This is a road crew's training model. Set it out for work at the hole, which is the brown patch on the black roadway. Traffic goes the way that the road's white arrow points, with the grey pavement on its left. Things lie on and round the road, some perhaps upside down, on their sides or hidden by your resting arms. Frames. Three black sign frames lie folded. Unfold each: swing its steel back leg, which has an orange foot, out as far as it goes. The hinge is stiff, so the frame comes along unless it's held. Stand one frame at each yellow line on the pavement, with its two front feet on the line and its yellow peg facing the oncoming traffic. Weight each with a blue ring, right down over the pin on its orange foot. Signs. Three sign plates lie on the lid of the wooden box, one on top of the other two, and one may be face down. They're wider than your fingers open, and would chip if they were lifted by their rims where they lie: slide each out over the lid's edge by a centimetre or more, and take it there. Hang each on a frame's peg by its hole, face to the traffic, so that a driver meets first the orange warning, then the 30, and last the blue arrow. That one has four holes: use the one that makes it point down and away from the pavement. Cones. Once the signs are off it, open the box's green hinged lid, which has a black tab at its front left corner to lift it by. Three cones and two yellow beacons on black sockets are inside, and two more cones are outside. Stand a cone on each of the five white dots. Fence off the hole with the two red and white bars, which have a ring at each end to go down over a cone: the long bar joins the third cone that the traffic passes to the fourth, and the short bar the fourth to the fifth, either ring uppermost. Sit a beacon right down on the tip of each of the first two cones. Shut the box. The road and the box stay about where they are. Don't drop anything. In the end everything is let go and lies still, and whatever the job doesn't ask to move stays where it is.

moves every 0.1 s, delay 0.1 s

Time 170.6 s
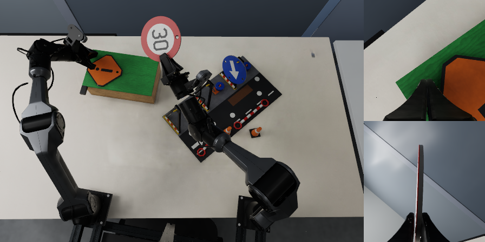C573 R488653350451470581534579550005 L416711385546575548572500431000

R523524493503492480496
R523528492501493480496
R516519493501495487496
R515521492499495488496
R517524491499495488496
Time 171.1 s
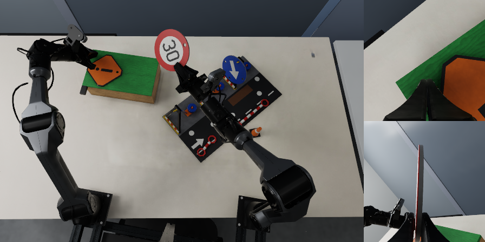C573 R498666349435486574551564557005 L416711385546575548572500431000

R518524492498496489496
R518527491497496489496
R518529489496496489496
R519530488496496488496
R520532487495496488496
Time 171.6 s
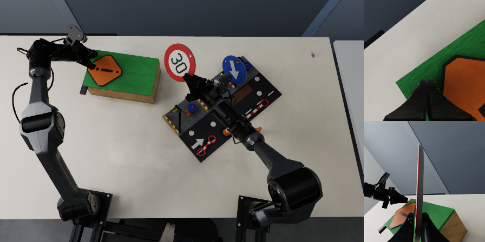C573 R506679346429502571560556558005 L416711385546575548572500431000

R520532486495496489496
R520533486494496490496
R513521489496497494496
R513521489495498494496
R515525487495497494496
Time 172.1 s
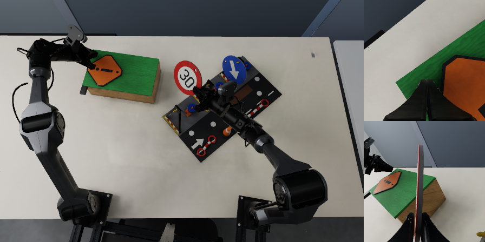C573 R514693341427520566565549558005 L416711385546575548572500431000

R518531486493497492496
R514523488495498495496
R511522489495498496496
R510521491496498497496
R510521492496498497496
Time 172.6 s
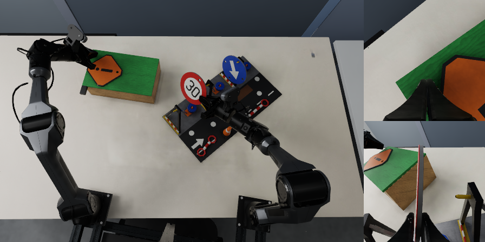C573 R520704337428532561569545557005 L416711385546575548572500431000

R508518492496498497496
R505512493498498499496
R504509496
R504507499499499501496
R504505500
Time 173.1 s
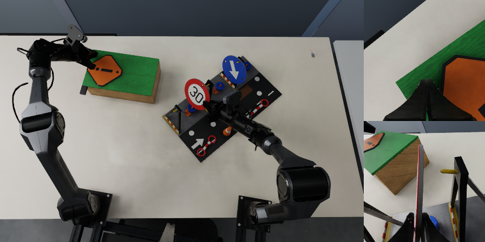C573 R524710335429538559570543557005 L416711385546575548572500431000

R503504501
R503502501
R503501502500499502496
R501499502
R499497501
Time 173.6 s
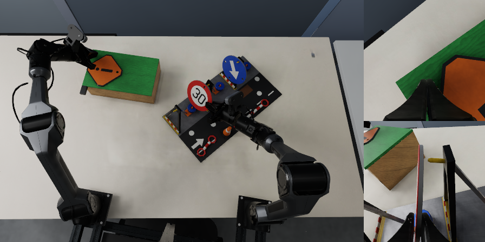C573 R526714336429540558570543556005 L416711385546575548572500431000

R498494502
R497493502501500503496
R497493502501500503496
R497493502501500503496
R498494502501500503496
R498495501
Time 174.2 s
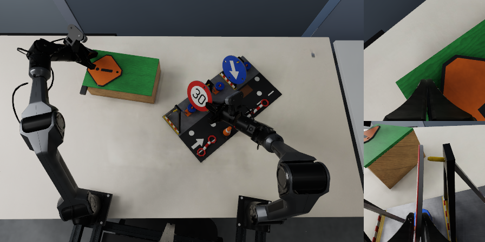C573 R526714336428540557569543557005 L416711385546575548572500431000

R499497501
hold
hold
hold
hold
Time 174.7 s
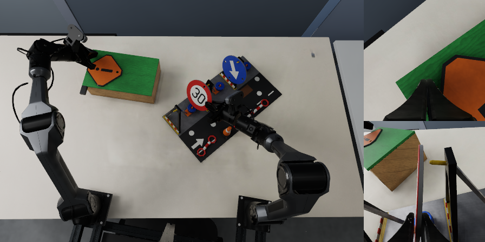C573 R526714336428539557569544557005 L416711385546575548572500431000

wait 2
L501509500
L503518500501500499500
L502517501
L502511502
L505504497500501501500
L509504491498503503500
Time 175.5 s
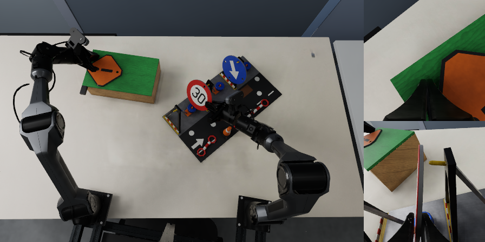C573 R526714336428538557569544557005 L416715384547575547572499430000

R501501501 L513503487497504504500
R502503502501500499496 L515504485496506505500
R503504503 L516505484495506505500
R504504504 L516506482495506505500
R505504504 L516507481494506504500
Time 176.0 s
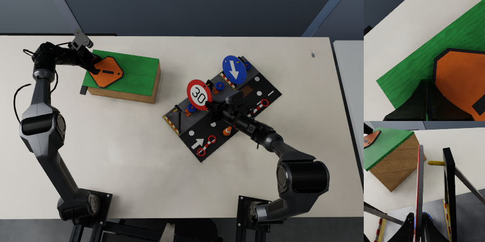C573 R526714336428538557569544557005 L419714380544578544568502427000

R506504504 L516508480493506504500
R504504502 L512508485495504503500
R505506502503499495496 L511508486495504503500
R506506503506499492496 L510508486495504503500
R508507504507500491496 L511508486495504502500
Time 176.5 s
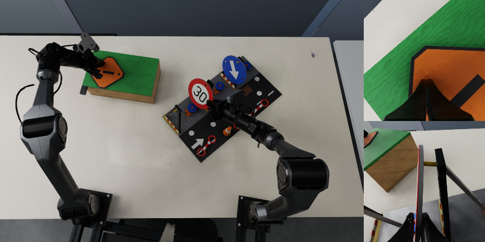C573 R528715338428538558569542558005 L423714375542582538564503423000

R507507504504501493496 L509508488495503501500
R507508503503501493496 L508508489496503501500
R507509502502501493496 L508507489496503502500
R507509503503501492496 L509508488495503502500
R507509503504500492496 L510508488495503502500
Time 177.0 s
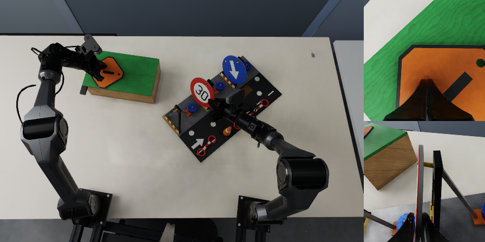C573 R529716340431539561572532561005 L425714373541584534561502421000

R506508502503500494496 L509508489496503502500
R504506500501500496496 L507508491496502501500
R502505499 L505507493497501500500
R502505499 L504507494497501500500
R502505499 L504507495497501500500
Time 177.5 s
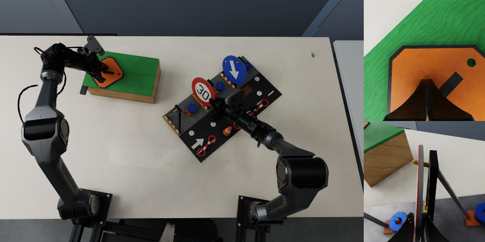C573 R530716340433540562573526563005 L427714371540586532560502420000

R502505499 L504507495
R502504499 L503507495
R501503499 L503507496
R501502499 L502506496
R500502499 L502506497
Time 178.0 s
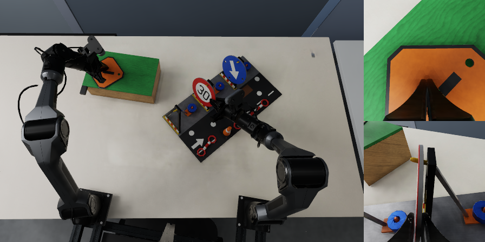C573 R531717341434541562574526562005 L427714371540586532560502420000

L502506497
L502506497
L501505497
L501505497
R500501499500500500524 L501505497
R500501499500500500524 L501505497
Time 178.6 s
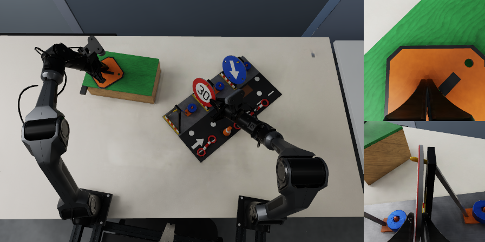C573 R531717341434542562574525562008 L427714370540586532559502420000

R500500499500500500516 L501505498
L501504498
L501504498
L501504498
L501505498
L500499498
L500494498
L501490498
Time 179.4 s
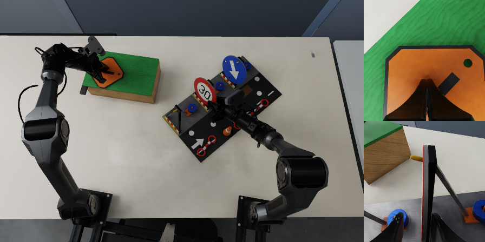C573 R531718340434542562574525562027 L428714370541586531559501419000

L499485500
R507494494 L490485513505498497500
R515489487 L481486527510496493500
R515478485501501501500 L476485536514494489500
R510470484502501502500 L471485539516493488500
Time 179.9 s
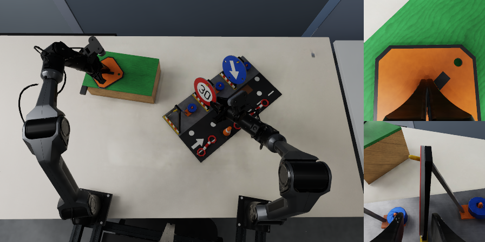C573 R534715338434542563575525561027 L428714369545585527558495419000

R500462490502501504500 L472485537516493489500
R493459495502501505500 L474485536515494491500
R489460498501502505500 L475484534515494493500
R485459502502502506500 L479492527512494496500
R482458505502502508500 L483499520509495498500
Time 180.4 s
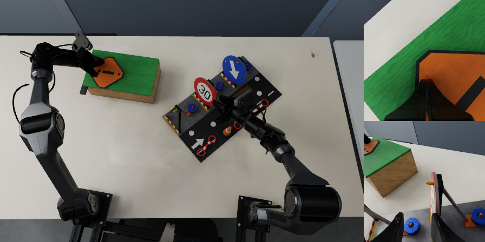C573 R533700335433535565574529561027 L422714378556574537561494421000

R481457506502502509500 L486506517508495500500
R487469505501502506500 L486506514506496501500
R485470506501502508500 L486505512505495501500
R481468506500502510500 L486505510504495502500
R476462507500502513500 L485505510503495502500
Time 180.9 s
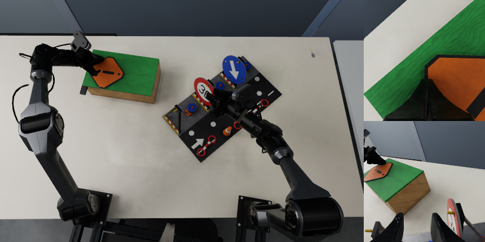C573 R525687335430527567571537560027 L422714380557571541561497421000

R471461508499501516500 L485505509503496502500
R469463508497500517500 L485505509503496502500
R471469508497500515500 L485505509503496502500
R469475508495499516500 L486505508502496502500
R466478509494499517500 L487505507502496501500
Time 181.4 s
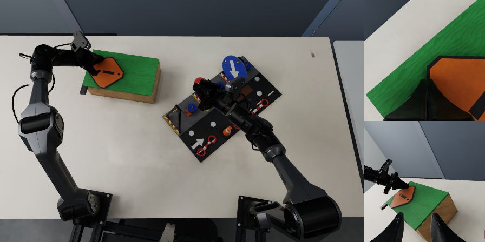C573 R513674337426513566561553559027 L422713381557570543562498421000

R470482508495499514500 L488505506501496501500
R467484508494499515500 L491504503501498501500
R463486508493498516500 L493503501
R468489507493498514500 L493504500
R466491507493498514500 L495504498501500501500
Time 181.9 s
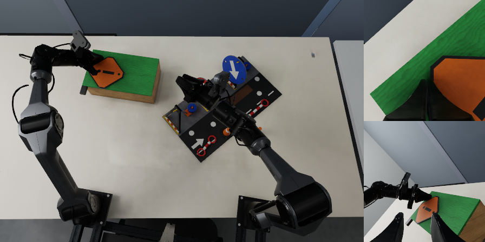C573 R499669339423503563547570554027 L421714382557570544562499422000

R462492507492498516500 L497504497
R465493505493498514500 L497504496
R464497505492498514500 L499504494499502501500
R461500505492498514500 L501504491499503501500
R462501504493498514500 L502504491499503501500
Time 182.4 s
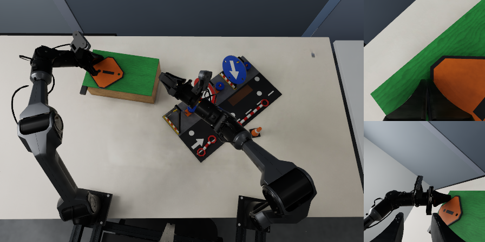C573 R485669341422496562532583545027 L421713382556569545562501422000

R462505503492499513500 L503504489498503501500
R462509503492500513500 L505504488498504500500
R461511503492500512500 L505504488498504500500
R462515501492501511500 L506504487498504500500
R464518500492501510500 L506504487497504500500
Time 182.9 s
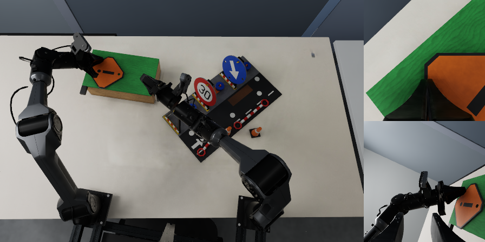C573 R471675342423492563518592534027 L422713380556569545561502420000

R464519499492501509500 L506505487497504499500
R475510500496501506500 L506505489497504499500
R477512498496502505500 L507504488497504499500
R475517497496502506500 L508504487497504499500
R472523497495503506500 L509505485497505499500
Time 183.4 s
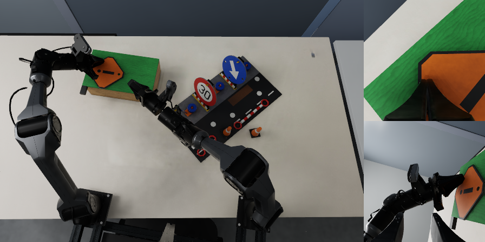C573 R458686342425493566509598520027 L423713378557570544559502419000

R478516497496502505500 L508505487497504499500
R480518496497502504500 L508504488497505499500
R479520495497502504500 L509504487497505499500
R477526494495503504500 L510505486497505499500
R482518494497502503500 L510505486497505499500
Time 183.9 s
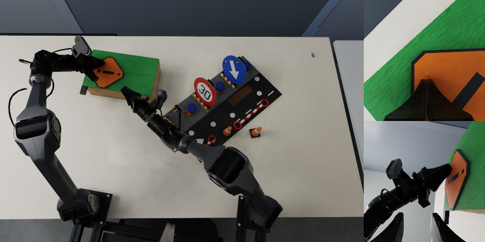C573 R450698340429495570504599510027 L423713376558570543557503418000

R484517494497502502500 L510505487497505499500
R486514495499502502500 L510504487497505499500
R486514495499503503500 L511504487497505499500
R487514494499502502500 L511505487497505499500
R489508495 L511504488497505499500
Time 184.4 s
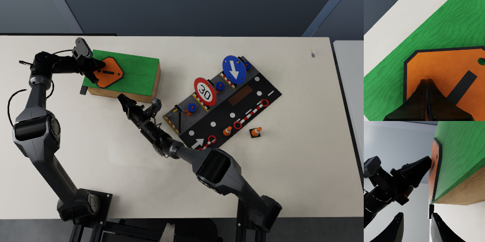C573 R445709338432499574502600503027 L424713374559570542556503417000

R491505497500501501500 L511504488497505499500
R491502497 L511504488496505499500
R491501497501501502500 L511505487496505499500
R492501496 L512504487496505499500
R492501496501500502500 L512504487497505499500
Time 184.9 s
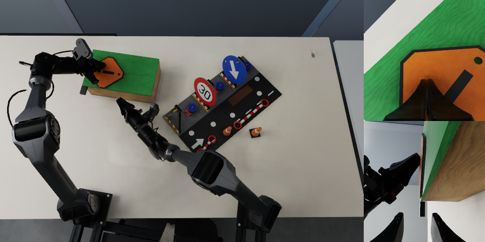C573 R443714337434501575501600500027 L425713373559570541555503416000

R492501497501500501500 L512504487497505499500
R492501497500500501500 L512505487497505499500
R493498498 L511504489497505499500
R494496498 L510504490497504499500
R494496498 L510504491496504499500
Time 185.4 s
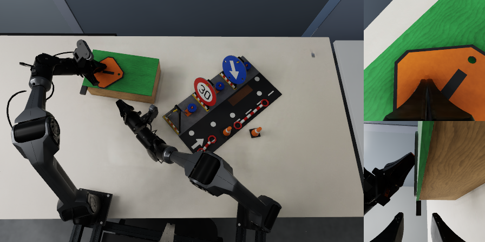C573 R442716336435502576500600498027 L425713372559570540554503416000

R494496498 L510504491496504499500
R494496498 L510504491497504499500
R495496498 L510504491497504499500
R496497498 L510504491497504499500
R497498499 L510504491497504499500
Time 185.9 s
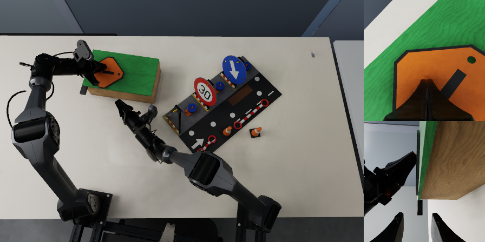C573 R442715336435501576499600498027 L426713372560570540553503416000

R498499499 L510504491497504499500
L510504491497504499500
L510504491497504499500
L509504491497504499500
L509492491497504499540
L509480491497504500540
L504482496495498496540
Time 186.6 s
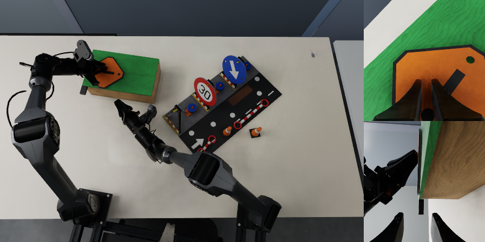C573 R441715336435500576499600499027 L426713371560570539553502415021

L498483505494491493529
L492481515496485490515
L490482519496483489505
L488482520496482488500
L486482521496481488500
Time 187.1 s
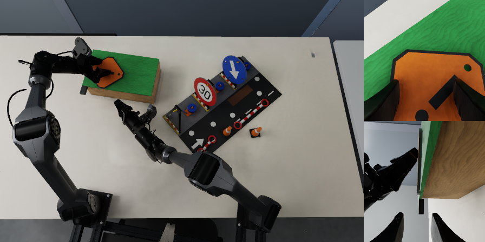C573 R441715335435500576499600499027 L426712372562569538562487423059

L489490516498486491500
L492496511501492495500
L495501508503496498500
L496503507504497499500
L496503506503498500500
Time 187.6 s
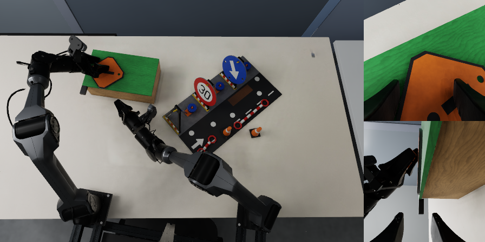C573 R441715335435500576499600499027 L424713375563565543570477432059

L496502505
L500502500500498501500
L504501496498499502500
L506501492497499503500
L507502489495499504500
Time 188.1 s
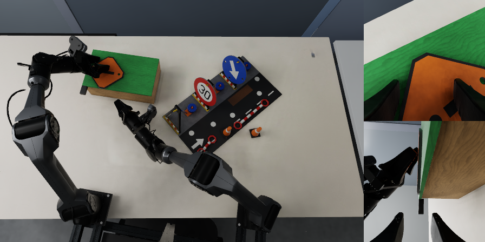C573 R441715335435500576499600499027 L424713376562565544570479432059

L509501486495500504500
L511501484494501504500
L513502483493502503500
L514501483493502503500
L515501482493502502500
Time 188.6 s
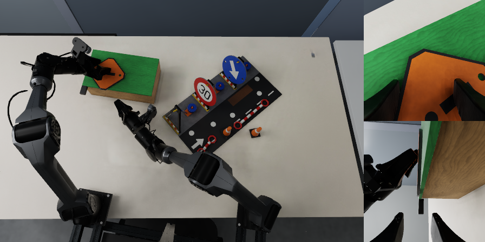C573 R441715335435500576499600499027 L425713373556571543573482434059

L516501481493502502500
L516501482493503502500
L515501483494503502500
L514501485494502501500
L515501484494502501500
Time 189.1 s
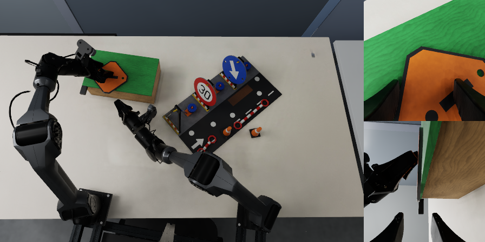C573 R441715335435500576499600499027 L428713369553575539573483434059

L514501485494502501500
L514501484494503501500
L513501486495502500500
L511501488495502499500
L510501490496502498500
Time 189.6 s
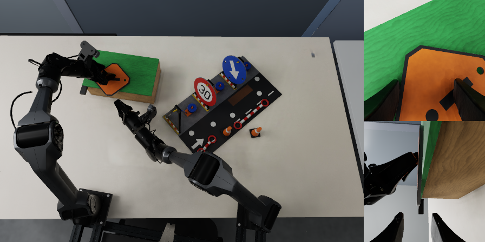C573 R441715335435500576499600499027 L430714366551578537573483434059

L510500491496502498500
L509500491496502499500
L509500491496502498500
L509500492497502498500
L508501492497502498500
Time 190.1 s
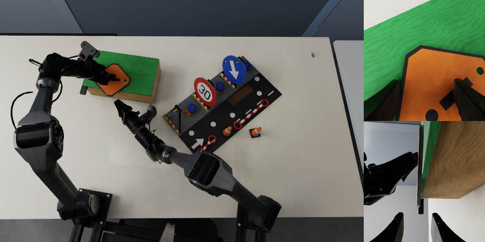C573 R441715335435500576499600499027 L430714366551578536573483434059

L508501492497502498500
L511500489497502498500
L513500486497502498500
L514501486497502498500
L513501487498502499500
L510501491
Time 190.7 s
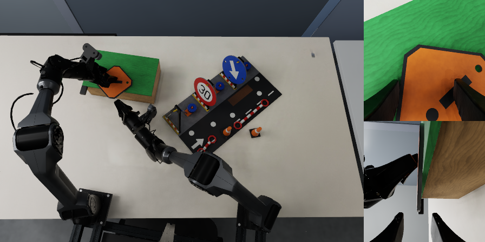C573 R441715335435500576499600499027 L432713363552578535573482434060

L508501494
L502492500501500496500
L497483505503499494500
L494475508505499493500
L492468513508498493500
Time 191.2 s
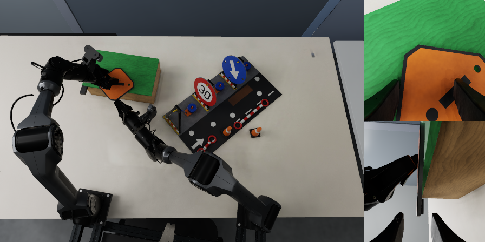C573 R441715335435500576499600499027 L434713361553578533572479434060

L492459510512491498500
L494452506515484504500
L494447499517479506500
L494446497519476506500
L490451493520476506500
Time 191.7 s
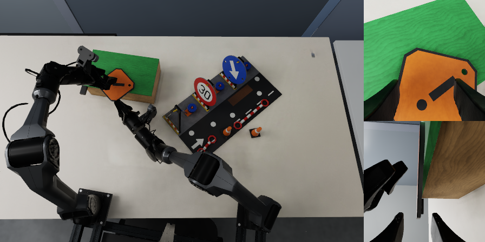C573 R441715335435500576499600499027 L434705357549575544580482443060

L486455491520476505500
L482460490520475504500
L479464489519475503500
L475469489519475502500
L472472489520475502500
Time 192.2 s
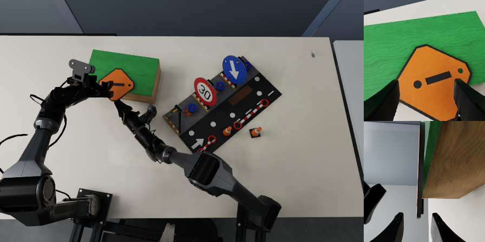C573 R441715335435500576499600499027 L431697348527569567595494468060

L469476489520475502500
L466478489520475502500
L463482490521475502500
L462485491521475502500
L461490492521476503500
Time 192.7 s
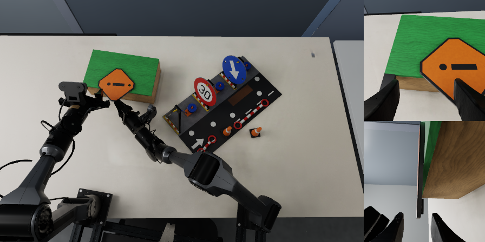C573 R441715335435500576499600499027 L421700339502558582600498499060

L460493493521477503500
L469487499518483503500
L472493502517485504500
L472501502516486505500
L475500503515488504500
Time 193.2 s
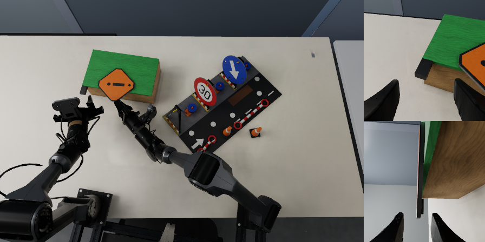C573 R441715335435500576499600499027 L409706333479546586597500524060

L480500505514490503500
L485500508513493503500
L487500509512494503500
L489498509512496503500
L492490510511497503500
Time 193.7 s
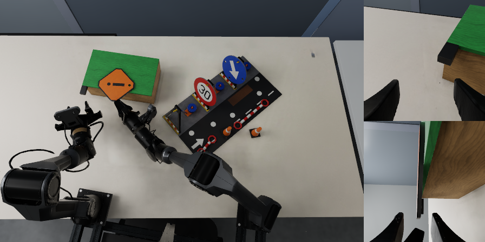C573 R441715335435500576499600499027 L403717331468540586594501535060

L494488510510498503500
L494488510509498502500
L494490510508498502500
L495490510508498502500
L494489510508498502500
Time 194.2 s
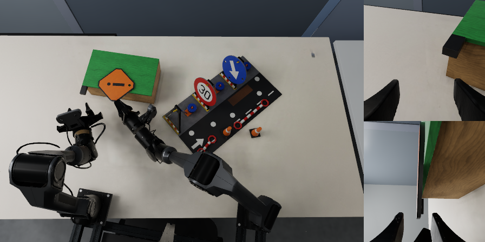C573 R441715335435500576499600499027 L402721331466538586593501536060

L494489510508499502500
L495489510508499502500
L495486509508499502500
L494483509508498502500
L495482510508498502500
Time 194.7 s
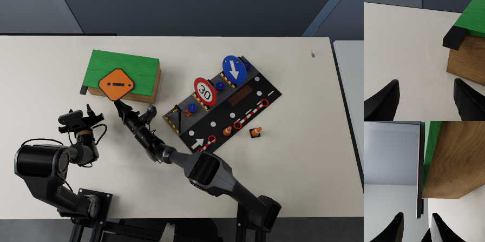C573 R441715335435500576499600499027 L402723332467538586593500536060

L495482510508499502500
L494481510508498502500
L494481510508498502500
L495483509507499502500
L497487507506499501500
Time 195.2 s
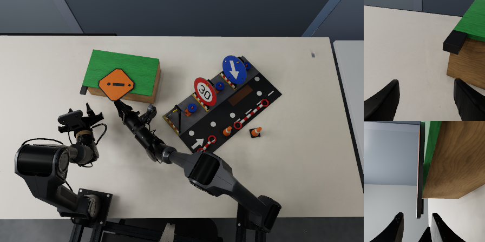C573 R441715335435500576499600499027 L402722332466535587593500536060

L497491505504499501500
L499494503
L499497502
hold
hold
